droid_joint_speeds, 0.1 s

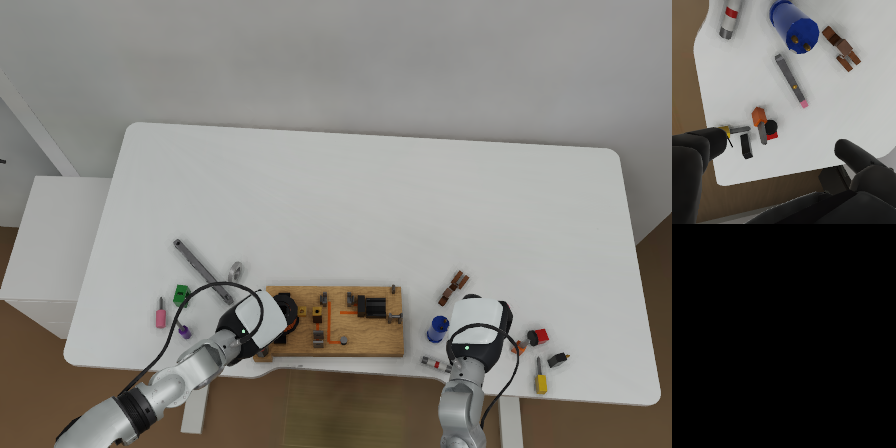R joints 15 -36 6 -38 -91 20 50, 308 -288 166, 29 -42 -86, 96 10 27, 85, tips -8 59 198, -16 164 200, -17 98 120, -37 101 116, -58 103 121. L joints -58 83 -78 -28 31 2 -24, 309 119 115, 22 14 -97, 58 -81 2, 31, tips -6 81 198, -5 127 203, 5 92 124, 26 97 121, 46 101 126. Camera -3 -30 1193, 45 0 -89, 0 -100 0

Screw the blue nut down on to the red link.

[0.00, 0.00, 0.00, 0.00, 0.00, 0.00, 0.00, 0.08, 0.000, 0.000, 0.000, 0.000, 0.000, 0.000, 0.000, 0.000, 0.000, 0.000, 0.000, 0.000, 0.000, 0.000, 0.000, -0.09, 0.00, -0.01, 0.34, 0.03, -0.58, 0.26, 1.00, 0.000, 0.000, 0.000, 0.000, 0.000, 0.000, 0.000, 0.000, 0.000, 0.000, 0.000, 0.000, 0.000, 0.000, 0.000]
